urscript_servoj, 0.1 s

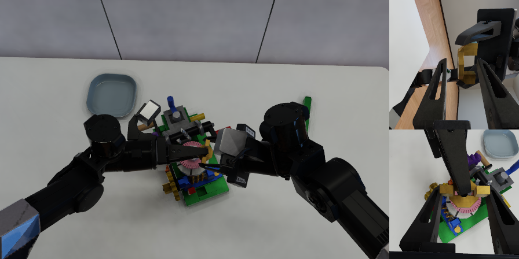R joints 37 98 -95 32 32 -31, 284 -15 253, 22 83 -51, 97 -18 14, 46. L joints -36 99 -63 -26 -47 -69, 285 1 249, 11 -99 -8, -17 -10 98, 34. Camera 71 4 894, 38 1 -93, 3 -100 0
servoj([0.6376, 1.7047, -1.6556, 0.5565, 0.5624, -0.5483]) # right
rq_move(135) # right
servoj([-0.6237, 1.7212, -1.1011, -0.4462, -0.8261, -1.2056]) # left
rq_move(166) # left

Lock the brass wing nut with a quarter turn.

servoj([0.6359, 1.7031, -1.6642, 0.5627, 0.5623, -0.5494]) # right
rq_move(253) # right
servoj([-0.6206, 1.7209, -1.1105, -0.4291, -0.8187, -1.1976]) # left
